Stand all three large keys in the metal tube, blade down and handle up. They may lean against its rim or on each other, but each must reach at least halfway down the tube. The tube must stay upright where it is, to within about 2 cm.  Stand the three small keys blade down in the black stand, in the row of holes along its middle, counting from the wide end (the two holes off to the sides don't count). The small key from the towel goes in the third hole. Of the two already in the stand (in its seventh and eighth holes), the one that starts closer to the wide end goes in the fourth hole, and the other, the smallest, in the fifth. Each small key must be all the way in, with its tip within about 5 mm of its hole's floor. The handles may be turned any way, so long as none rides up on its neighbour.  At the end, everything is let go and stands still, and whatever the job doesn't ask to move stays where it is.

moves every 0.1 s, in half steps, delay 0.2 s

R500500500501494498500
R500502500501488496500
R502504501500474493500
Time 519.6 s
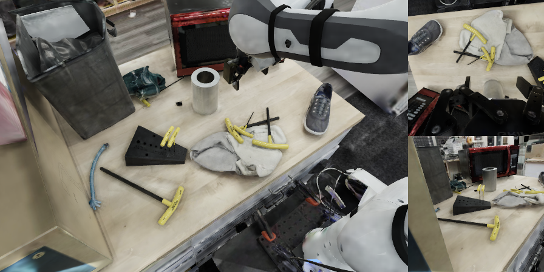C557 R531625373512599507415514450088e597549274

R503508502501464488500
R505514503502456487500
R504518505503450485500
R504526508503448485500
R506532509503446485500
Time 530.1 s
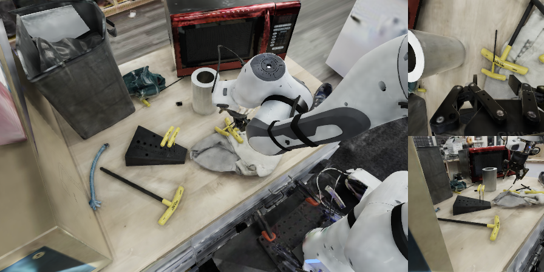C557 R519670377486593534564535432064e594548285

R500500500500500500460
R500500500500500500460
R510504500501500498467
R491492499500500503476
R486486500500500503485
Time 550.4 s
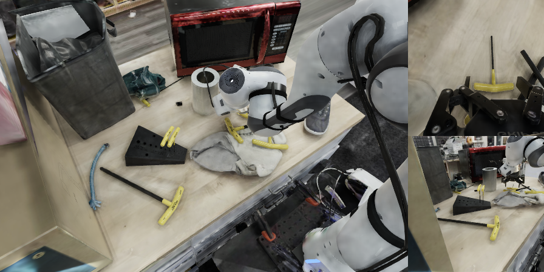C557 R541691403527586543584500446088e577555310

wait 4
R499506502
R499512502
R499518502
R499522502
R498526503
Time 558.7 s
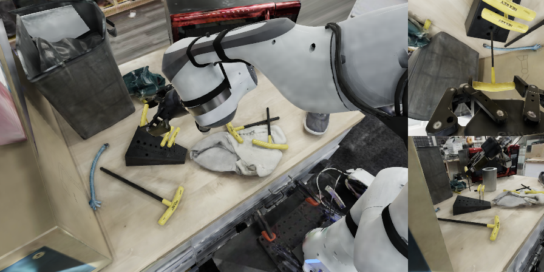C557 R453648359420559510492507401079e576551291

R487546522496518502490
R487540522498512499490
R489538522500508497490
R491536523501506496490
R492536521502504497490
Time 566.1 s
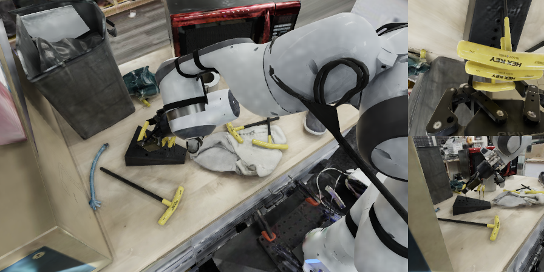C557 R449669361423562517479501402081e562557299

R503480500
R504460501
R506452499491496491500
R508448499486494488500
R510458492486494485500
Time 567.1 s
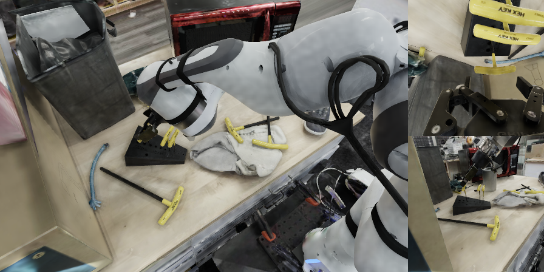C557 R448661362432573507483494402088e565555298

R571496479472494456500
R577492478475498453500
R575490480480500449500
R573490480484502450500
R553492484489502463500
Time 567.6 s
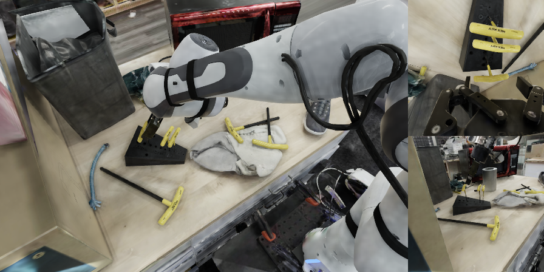C557 R456662361453588495484486402088e568554298

R548494485493504465500
R546498483494506464500
R545498485495506465500
R538496488499506463500
R534498490502508460500
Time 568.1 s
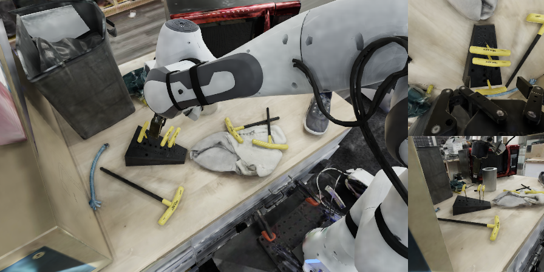C557 R465662359476597494478488403088e569554297

R525506493501506467500
R516514494499504477500
R514520498497504483500
R516518499496502485500
R516512499496502488500
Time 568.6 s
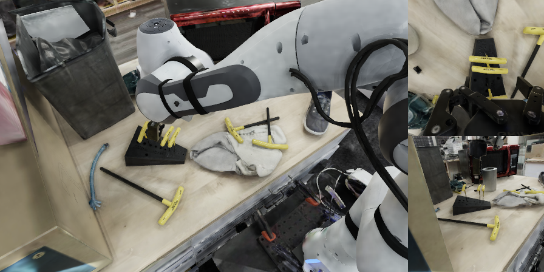C557 R468661358492600498473495404088e567554297

R512504496494500491500
R512500496496500492500
R513496495495500494500
R513496495495500494500
R513498495495500494500
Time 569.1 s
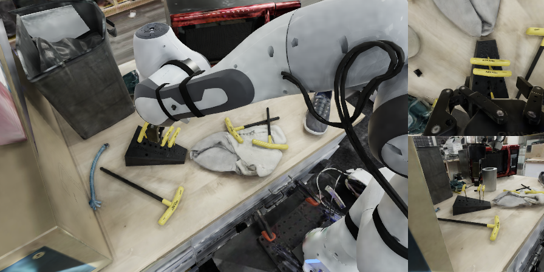C557 R468664358495600498472497404088e565555298

R511498495496500495500
R505498496
hold
hold
hold
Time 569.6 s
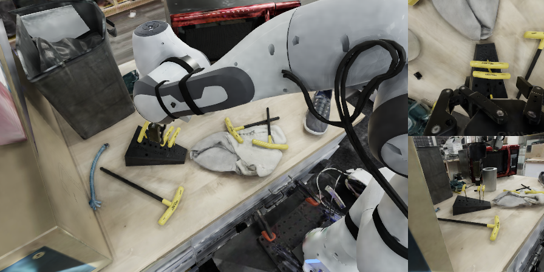C557 R470664358498600496472496404088e565555298

hold
R500504500500504500500
R500506500500506500500
R500508500500510500500
R500510500500510500500
R500516500502508501500
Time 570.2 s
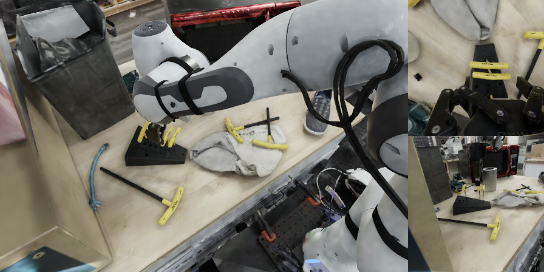C557 R470664358498600496470496405088e565555299

R498520499502506501500
R498518499
R497518500
R496520499
R494520501
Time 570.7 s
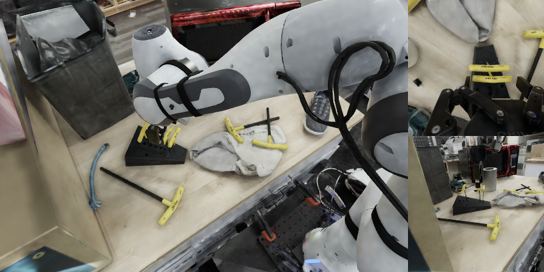C557 R471667357500600495466495406088e564556299

R496522499504502505500
R496524499504502505500
R497520498
R498516496
R498510496
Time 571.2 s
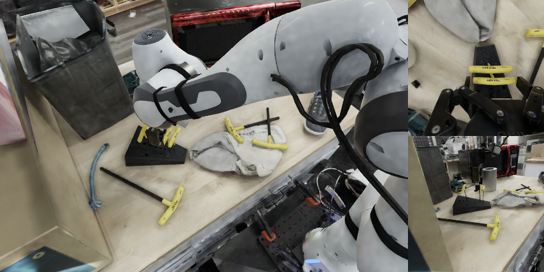C557 R470669358500600495466496406088e563557300

R500506497
R500504497
R500504497
R501504496
R502500494
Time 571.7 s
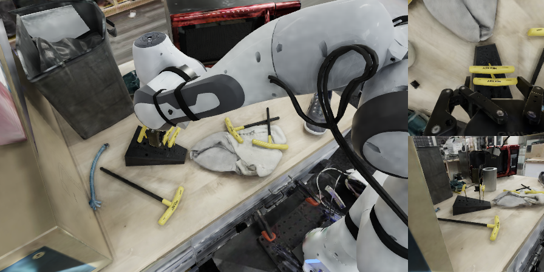C557 R470671358499600496465496406088e562557300

R503496495
R503494495
R502494497
R502496497
hold
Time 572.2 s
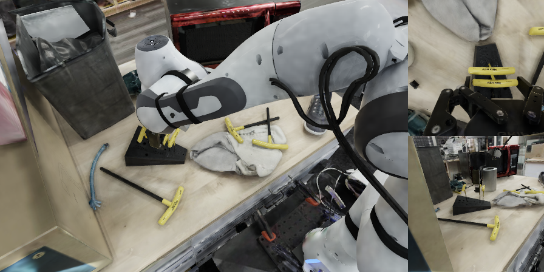C557 R470671358498600497465496406088e563557300

hold
hold
hold
hold
R499500502500500500460
R499500502500500500460
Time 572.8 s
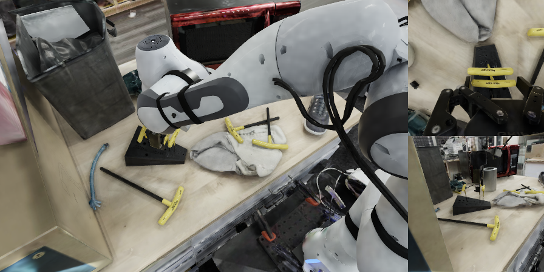C557 R470671357498600497465496406088e563556299

R499500502500500500460
R499502502498500499460
R497502500501500498460
R496500499503500495460
R494500498506500492490
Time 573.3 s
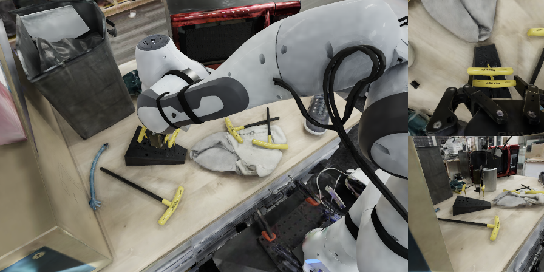C557 R470671357498600497465496406078e563556299

R494500498505498489490
R496500499504498491490
R496500502500498493490
R498490503500500493490
R497480505499500494490
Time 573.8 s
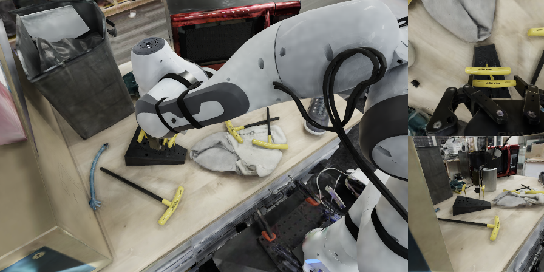C557 R470671356500600500465499406078e563556299

R497472505
R498466503
R499462502
R500458503
R493450503501496496490
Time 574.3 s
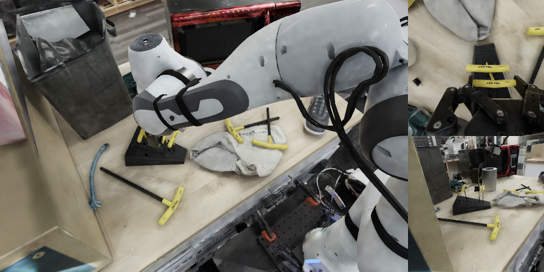C557 R469668356500600499465499406078e563556299

R485446504501492496490
R471458509502488497490
R464472509501484498490
R463486511500482497490
R466496513499482494490
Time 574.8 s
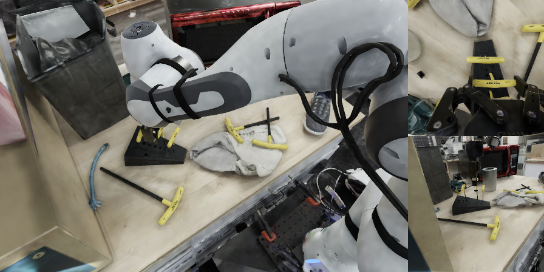C557 R467662357499600500466500406078e564556298

R468500514499484494490
R474502513499486494490
R478504511499486494490
R480506511499486494490
R480506511501488496490
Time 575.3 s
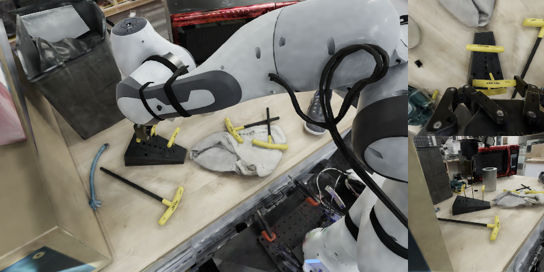C557 R461660358498600501472500404078e561557299

R480508511500488497490
R485504511500490497490
R488502511500490497490
R490500510500492497490
R491500509500492497490
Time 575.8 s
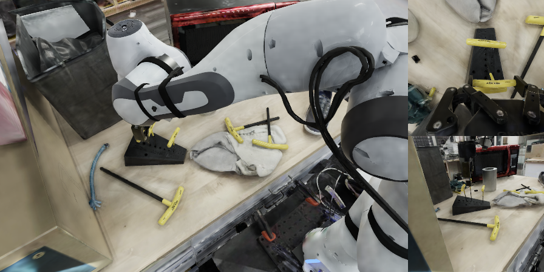C557 R459662358498600501475500403078e559559300

R493498507500492497490
R493498507500492497490
R495500507500494497490
R499500504
hold
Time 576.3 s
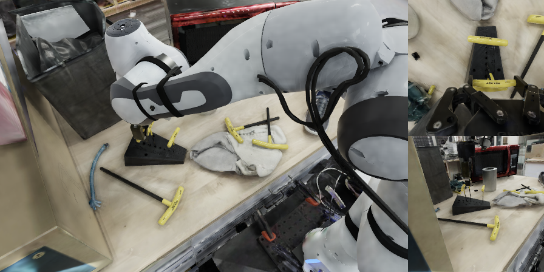C557 R458662359498600501478500402078e558559301

hold
hold
hold
hold
hold
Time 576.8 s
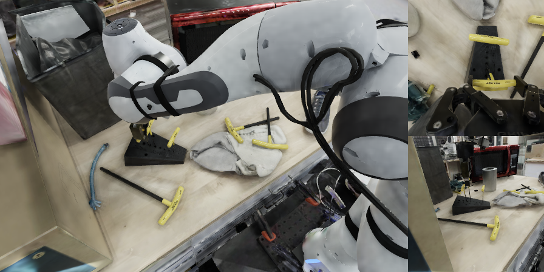C557 R457662359499600500479500402078e557560301

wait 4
R500502497
R498504499
R497506498
R497510498
R497510498
R497508498
R497508498
R497506498
R496504499
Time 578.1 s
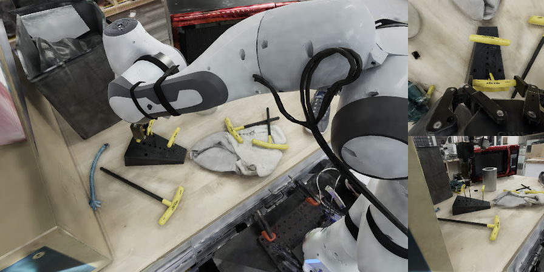C557 R457662359500600500479500402078e557560302

R496504499
R496502499
R496502499
R496500499
R496500502
hold
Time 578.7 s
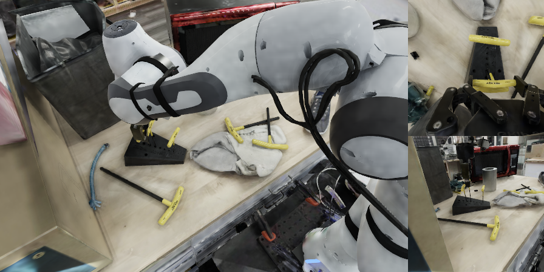C557 R457663359500600500479500402078e557560302

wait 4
R500502500
R500504500
R503506500
R504506498
R504508498
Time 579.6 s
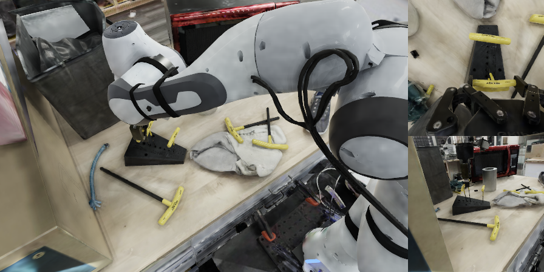C557 R457663359499600501479500402078e557560302

R505508496
R504512498
R504516498498500499490
R502514497
R501516498500500497490
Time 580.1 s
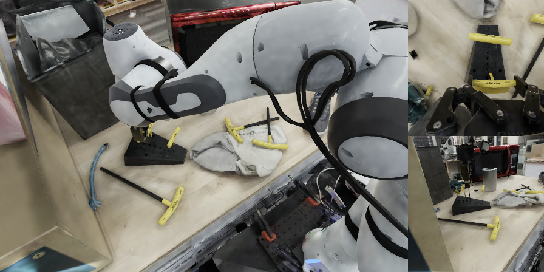C557 R457664359499600501479500402078e556560302

R500516500
R498514499
R498514499500500497490
R498516499
R497512500
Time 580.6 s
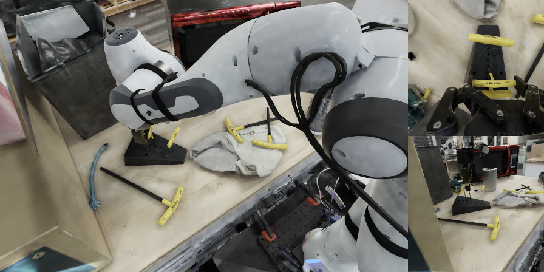C557 R457668359501600500480500402078e555561302

R496514499498500496490
R496514499
R494510501
R494506501
R494502501
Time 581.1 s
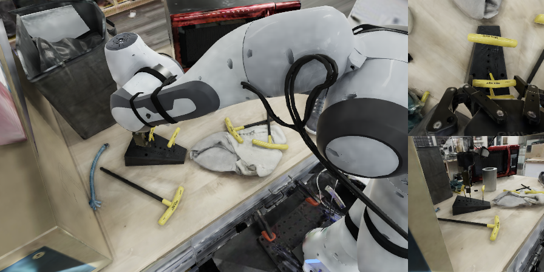C557 R457670359502600500480500402078e554562303

R496502499
R496502499
R496502499
hold
hold
R500500500500500500490
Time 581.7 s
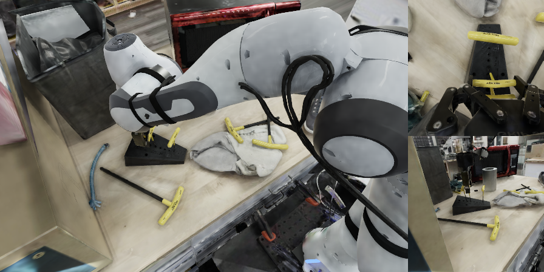C557 R457671359502600500480500402078e553563303

hold
hold
hold
R500500500500500500514
R500500500500500500510
R500500500500500500510
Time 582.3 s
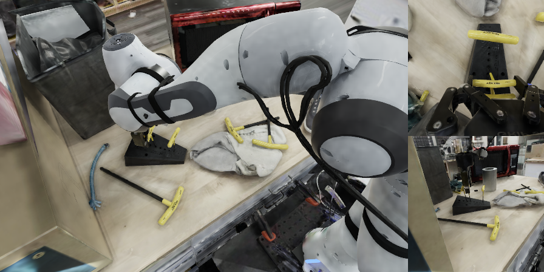C557 R456671359502600500480500402078e553563304

R502498501500500500505
R500476503
R500452503
R531446497498506506500
R560444491496512509500
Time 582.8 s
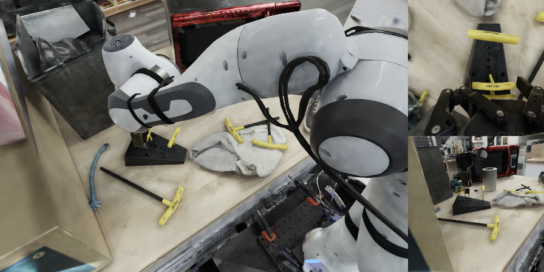C557 R456671359502600499480500402088e553563304

R576454485493514510500
R585468477492514511500
R581480472491512513500
R571490472492510514500
R562494475494508513500
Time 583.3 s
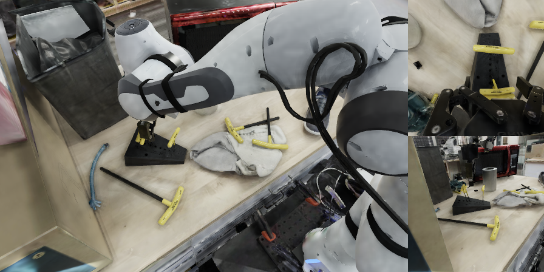C557 R464664361500600498474498404088e560559302

R552496478496506512500
R543496481498504510500
R533500484498502510500
R528504485498500510500
R525508488498500510500
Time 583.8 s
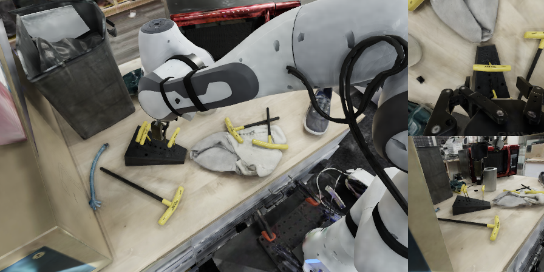C557 R472664359496600495468494405088e567555299

R524510490498500510500
R523508492498500510500
R519502491499498509500
R516496492499498509500
R513494492499498509500
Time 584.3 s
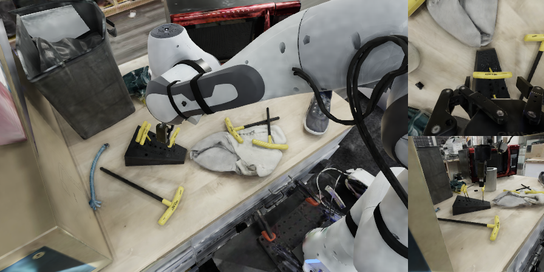C557 R475666358494600494466493406088e569554298

R510492492499498509500
R511492495500496507500
R511494495500496507500
R511494495500498507500
R509496494
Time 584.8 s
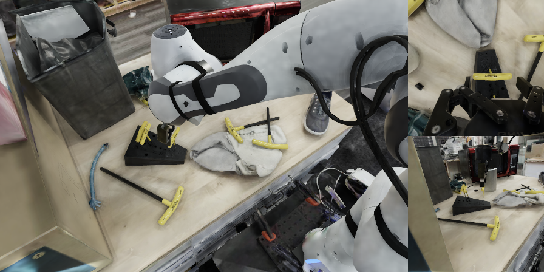C557 R475666358493600494466492406088e570554298

R503498495
R501498496
R497500498
R494502498
R494502501
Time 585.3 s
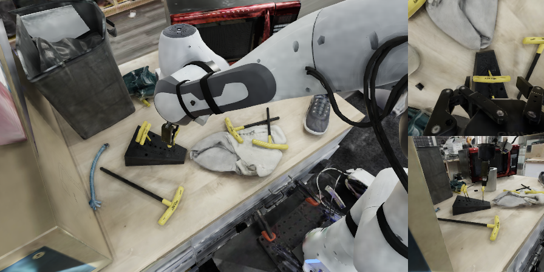C557 R477665357490599494467491406088e572553296

R496502502
R496502502
R498502503
R496502502
R496502502
R496502502
R496502502
R496502502
R496502502
R496500502
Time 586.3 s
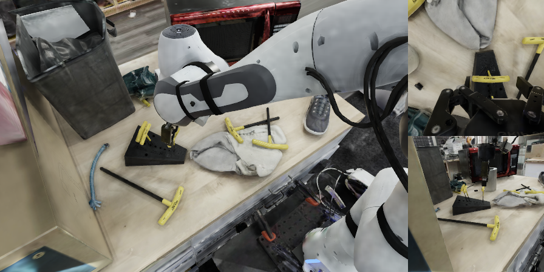C557 R477666357490599494467491406088e572553296

R496500502
R496498502
hold
hold
hold
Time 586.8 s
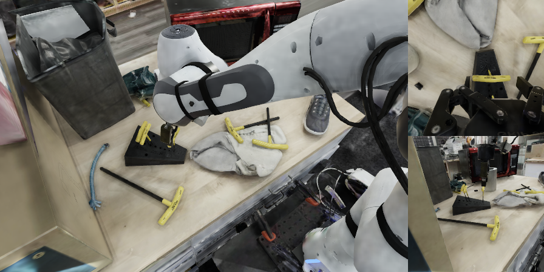C557 R476666357490599494467491406088e572553296

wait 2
R501510498500500497500
R500518497
R498518499498498499500
R498520499
R497520500
R496518502
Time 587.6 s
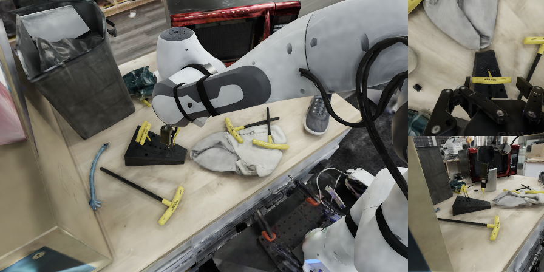C557 R476668357491599493467491406088e571553297

R496520499
R496520499
R497520498
R498514499
R500508497
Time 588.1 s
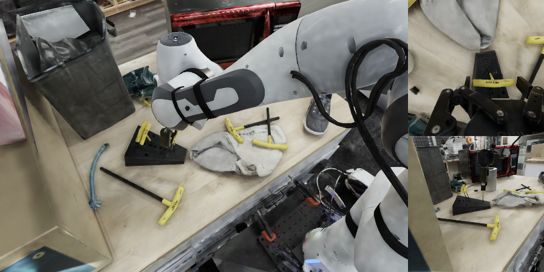C557 R476671357491599493467491406088e569554298

R500504497
hold
hold
R501500498502498501460
R502500497502498501460
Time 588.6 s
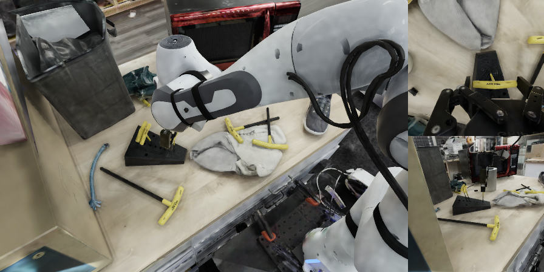C557 R476672357491599493467491406088e568554299

R504502498500498500460
R504502498500498500460
R502502497503498495460
R499502494507498490460
R497500493509498487490
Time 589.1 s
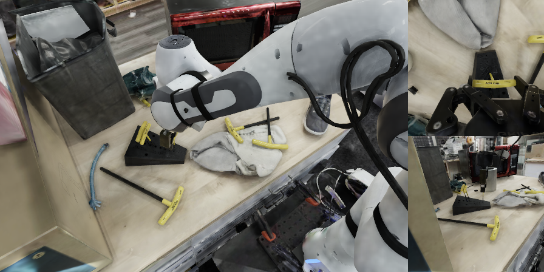C557 R475672357491599493467491406079e568554298

R495500494509500484490
R492500494508504481490
R492500494507504480490
R494500498504504483490
R497500500502504487490
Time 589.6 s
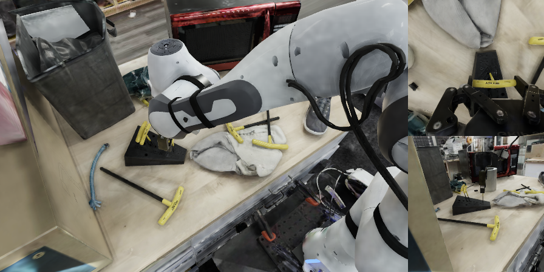C557 R474672355496600498470497405079e567554298

R499488504501506488490
R501478506501506491490
R501468506501506491490
R501460506501504491490
R501448506503504492490
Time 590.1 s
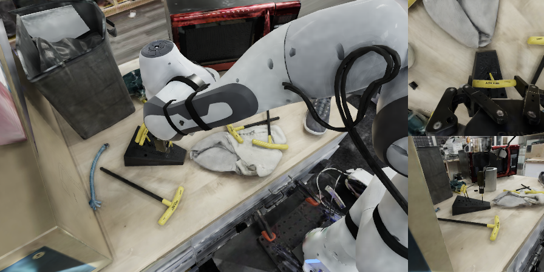C557 R473671355499600499470498405079e566555298

R501440506502504494490
R484446508503500495490
R472458512503496495490
R466472513502494494490
R468484514502492494490
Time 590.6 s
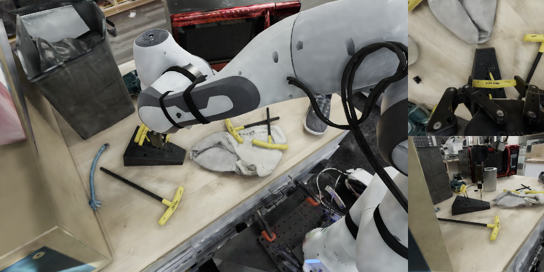C557 R472666355499600499470498405079e567555297

R473492518502492494490
R481496516500494493490
R486498517500494493490
R487498515500496493490
R485498514500496493490
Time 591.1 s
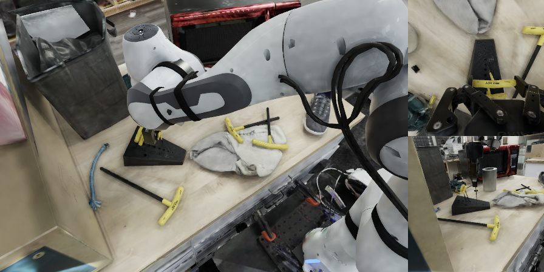C557 R465663356497600500474499403079e564556299

R484500513500494493490
R484500513502494494490
R489498512502496494490
R495496511502498494490
R499494512502498494490
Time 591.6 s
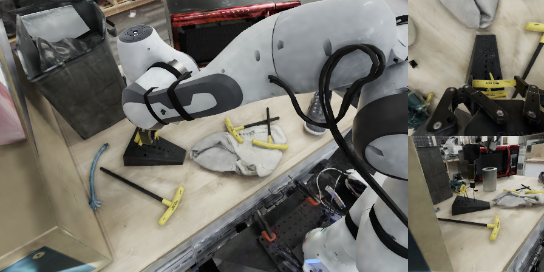C557 R462664357497600499477499403079e562557300

R500492510
R500492510
R501492508
R501496506
R502498504
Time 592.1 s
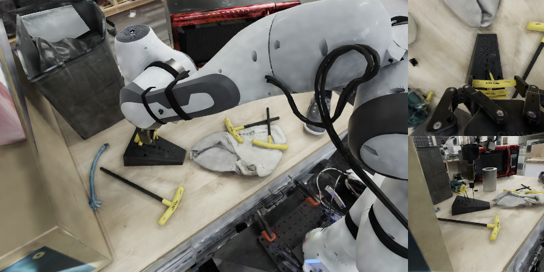C557 R462664357498600500478499402079e561558300

hold
hold
hold
hold
hold
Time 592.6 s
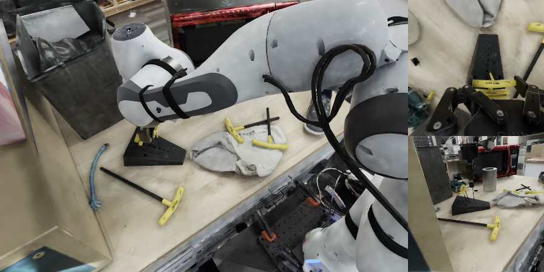C557 R462664358500600500479500402079e560558301

R498502499499504502490
R497504498
R494506498
R491508496499504504490
R491506496
R491504496
R491504496
R491504496
